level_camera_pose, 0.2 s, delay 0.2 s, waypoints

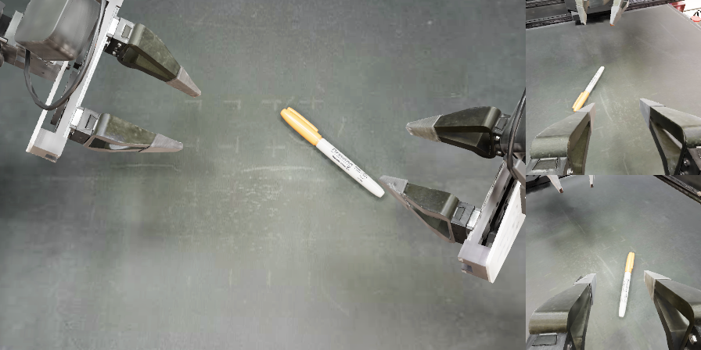R 128 575 184, -81 41 42, 47 3 88, 49. L -75 564 221, 88 40 -27, -29 -1 -96, 49. Camera 708, 1 96 28, 100 -1 0
R532644296419541542547503588049 L481641305588540473471499404049

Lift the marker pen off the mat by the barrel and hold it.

R528661300435554553564500577044 L495657315577554466459500409044
